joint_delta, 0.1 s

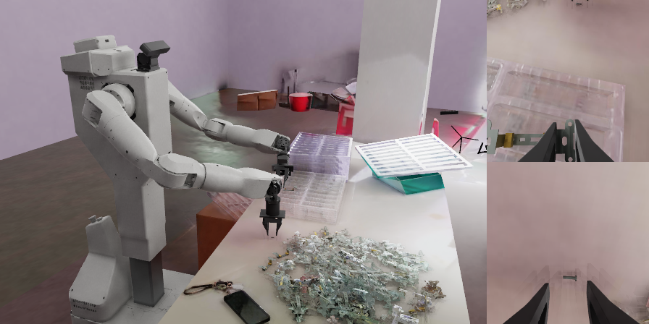R joints -66 -25 89 66 7 -31 69, 664 -66 26, 0 0 -100, 98 20 0, 31. L joints 29 45 -33 -83 11 20 67, 631 219 121, 15 -70 -70, -98 -21 0, 15. Torso joints -305. Base. Camera 1059 -1595 912, -30 89 -34, 95 32 0

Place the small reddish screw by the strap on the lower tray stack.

R502503500491504505500499 L500500500500500500500485 B500500500
